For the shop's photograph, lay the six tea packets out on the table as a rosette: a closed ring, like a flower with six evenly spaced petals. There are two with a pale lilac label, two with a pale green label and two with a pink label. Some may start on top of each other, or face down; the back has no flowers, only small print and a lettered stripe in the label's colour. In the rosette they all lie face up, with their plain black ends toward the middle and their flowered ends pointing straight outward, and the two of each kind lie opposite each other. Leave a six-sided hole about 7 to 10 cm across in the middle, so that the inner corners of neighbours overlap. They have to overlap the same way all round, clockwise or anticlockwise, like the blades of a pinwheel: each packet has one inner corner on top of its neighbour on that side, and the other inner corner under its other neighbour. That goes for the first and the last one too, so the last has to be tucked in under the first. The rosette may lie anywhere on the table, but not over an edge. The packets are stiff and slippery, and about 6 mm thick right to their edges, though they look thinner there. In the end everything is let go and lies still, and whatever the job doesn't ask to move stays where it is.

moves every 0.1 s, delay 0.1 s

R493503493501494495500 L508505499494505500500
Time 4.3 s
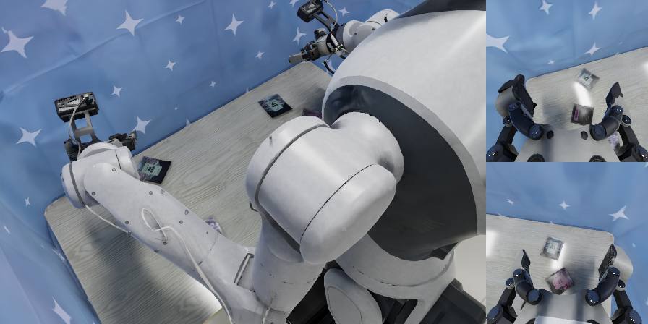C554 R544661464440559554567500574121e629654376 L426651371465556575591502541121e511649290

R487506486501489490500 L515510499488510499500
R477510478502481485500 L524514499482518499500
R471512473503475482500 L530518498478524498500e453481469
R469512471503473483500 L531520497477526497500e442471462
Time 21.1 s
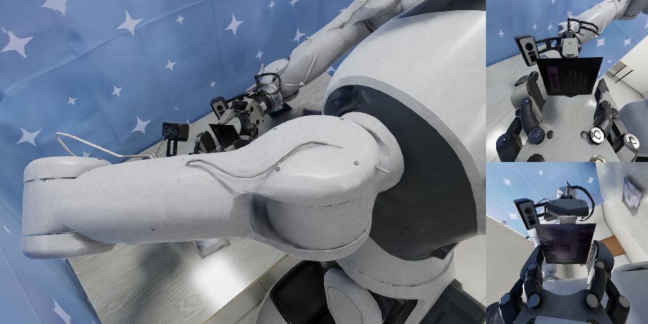C554 R492663381441500419540587471078e584606433 L494664385559500581570450449094e452593299

hold
hold
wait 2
R501500501 L497500495
R502500503 L493500491
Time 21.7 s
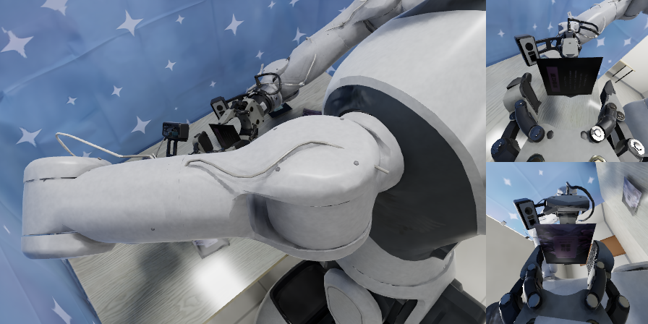C554 R492663381441500419540587471078e584606433 L494664385559499581569450449104e452593298

R505500507 L486500482
R507500510 L481500476
R505501508 L486501485
R502501504 L494500497
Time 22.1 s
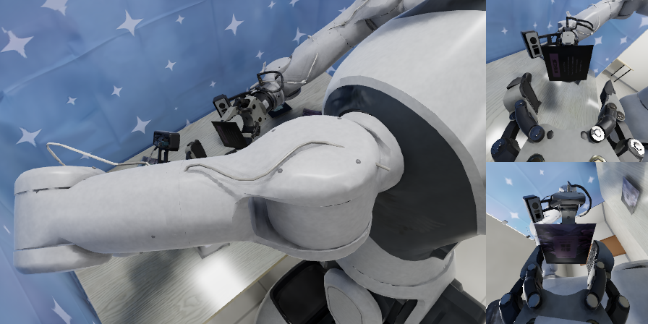C554 R494663383441500419540587470078e585606433 L490664378559499580569449448104e452592294

hold
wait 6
R501500500e500499501
R503502499502499500490e501498501
R506504497505497500490e501496502
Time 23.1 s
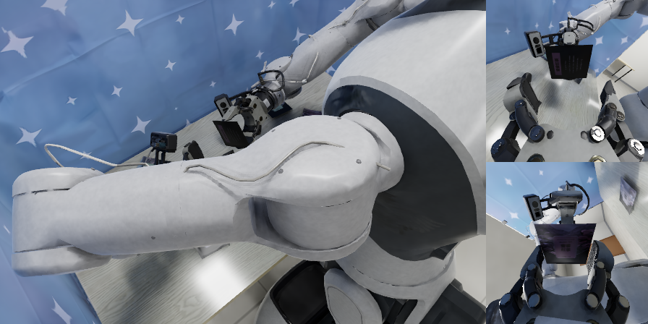C554 R495663384441501419541587471078e586606434 L489664378559500581570450449104e452592294

R509507496508495500490e501494503
R512509496510494500490e501492503
R515511497511493500490e501491504
R518513498513491501490e501489504
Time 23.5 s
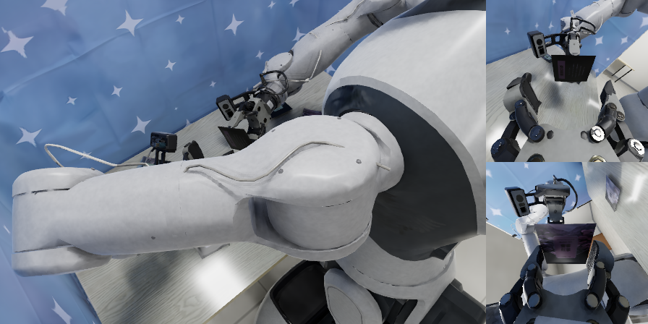C554 R500667382448511415543589486078e586603435 L489664378559500581570450449104e452592294

R519515500515490501490e502488504
R521516502517489502490e503486505
R523517505518489502490e504485505
R525517509519488503490e504483506
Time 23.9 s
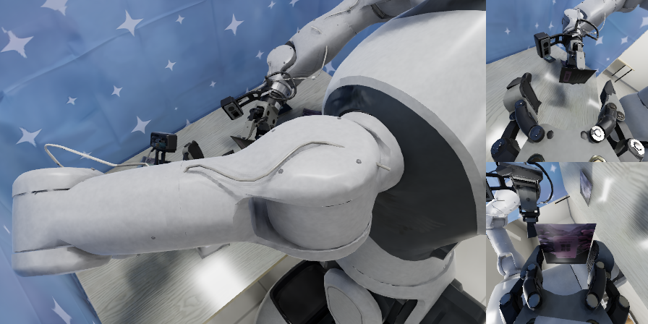C554 R509675382461531413541590514078e587598437 L489664378559500581570450449104e452592294

R526517513519487503490e504483505
R525516517520486504490e504482505
R524516521521486505490e505481505
R523514524521485506490e506481505
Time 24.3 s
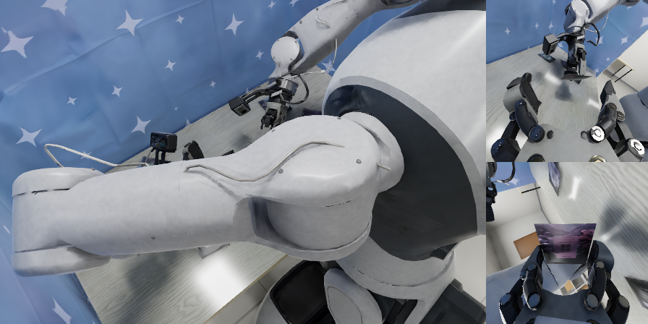C554 R520683388477555420531582548078e589591439 L489664378559500581570450449104e452592294

R522512527521484507490e507481504
R520509529520484507490e507480504
R518507530519484507490e507480503
R516505532519484508490e508481503
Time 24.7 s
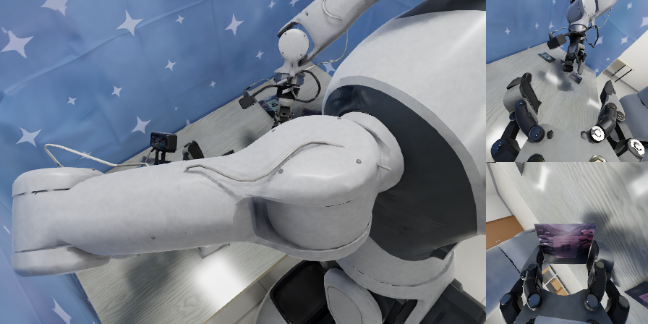C554 R530690401488576436509565576078e591584440 L489664378559500581570450449104e452592294

R513502532518484508490e508481502
R511499531517484508490e508481502
R509496530517483508490e508482501
R507495528515484507490e508483501
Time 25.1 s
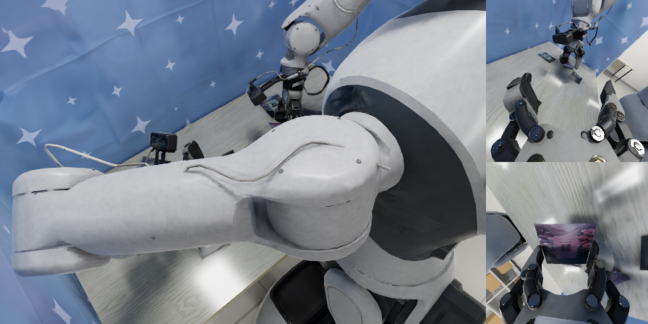C554 R535691415492590457482541589078e594577441 L489664378559500581570450449104e452592294

R504493526514485507490e507485500
R504493523513485506490e508485500
R503492520511486506490e507487500
R501491518510487506490e507488500
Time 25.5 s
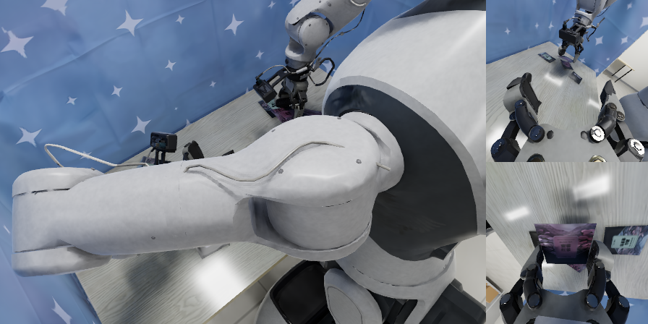C554 R537689426491596475458519589078e597571441 L489664378559500581570450449104e452592294

R501491515509488505490e506489499
R500492512507489504490e505491499
R500493510506491503490e504493499
R500494507505493502490e504494499
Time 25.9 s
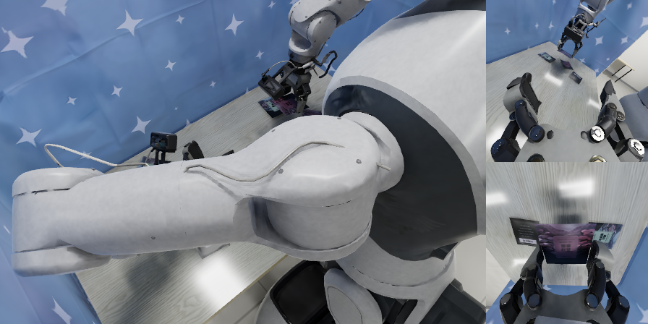C554 R537686433487598486443505582078e600567441 L489664378559500581570450449104e452592294

R500496504503495502490e503495499
R500498501501497502490e502497500
Re501499500
hold
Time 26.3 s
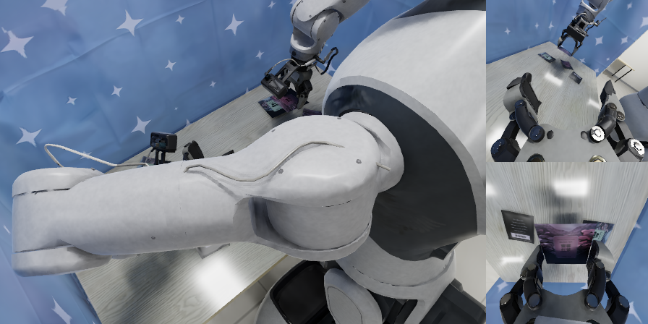C554 R537685435486598489438500578078e600565441 L489664378559500581570450449104e452592294

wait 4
R496500487501496499490
R492501475502493499490
R485505455504488498490
R482509443505485497490
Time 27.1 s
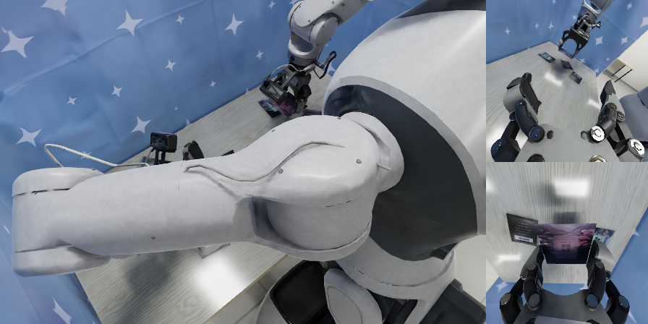C554 R535685429487599491433498574078e596565439 L489664378559500581570450449104e452592294

R481515434503482496490
R482519435503483496490
R482523436504483496490
R481525436503483496490
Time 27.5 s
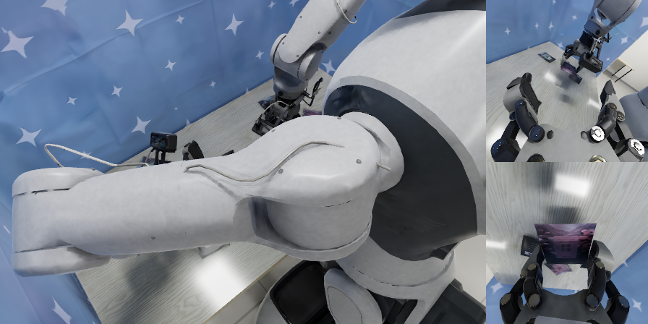C554 R527691406493600495418497557078e579568432 L489664378559500581570450449104e452592294

R483524441503485496490
R484523446503486497490
R489525459501490498490
R493528471500493498490
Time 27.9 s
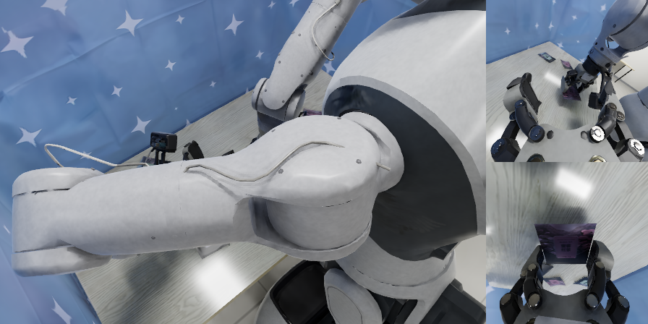C554 R520700385498600499409499540078e563578420 L489664378559500581570450449104e452592294

R498523487500497498490
R500517493e502524501
R501511498e506521506
R502509496
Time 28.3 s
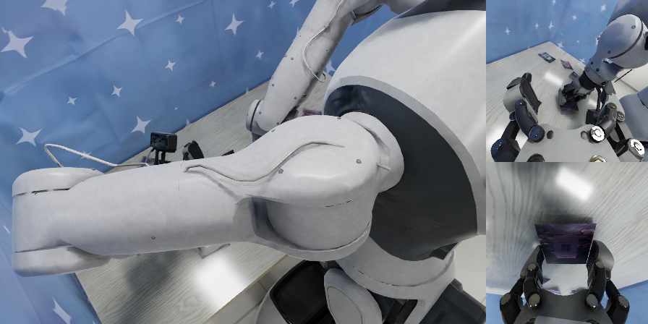C554 R519708381499600500407499536077e559586416 L489664378559500581570450449104e452592294

R501505498500500500516
R500502499500499500516
R501501499500499500512e503507503
R501501498e503507503
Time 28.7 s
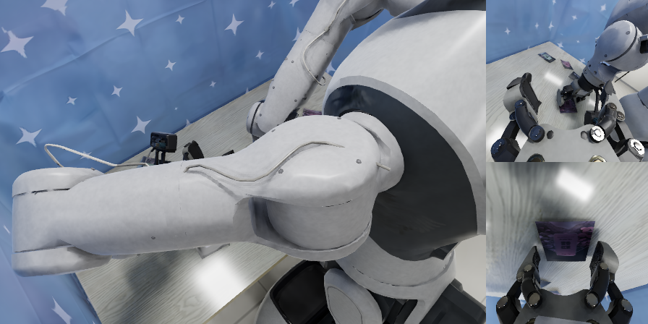C554 R519709381499600500407499536091e560589417 L489664378559500581570450449104e452592294

R502501497
R501501498
hold
hold
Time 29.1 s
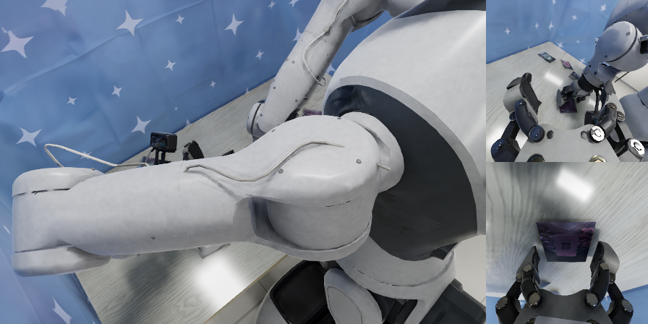C554 R519710380499600500407500536092e561590417 L489664378559500581570450449104e452592294

hold
hold
hold
L495500514500500500489
L491500528500500500489
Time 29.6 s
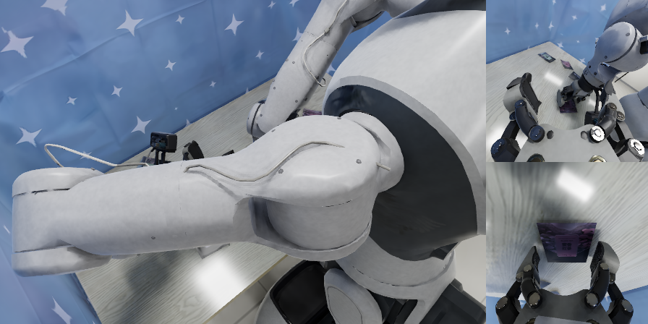C554 R519710380499600500407500536092e561591417 L489664379559500581570449449102e452592294

L492500530501501501492
L494500524
L496501513
L499501504
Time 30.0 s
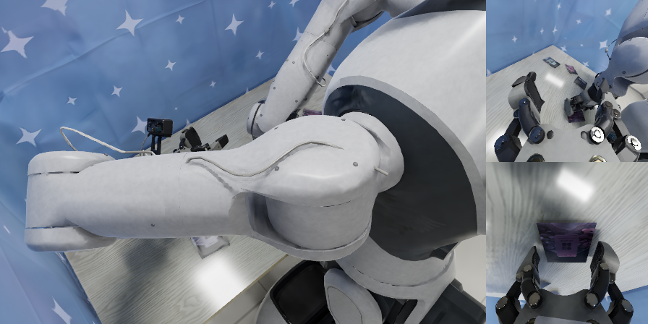C554 R519710380499600500407500536092e561591417 L486663389559499581570450448093e452594301

hold
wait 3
R500496500
R500492500
R500483500
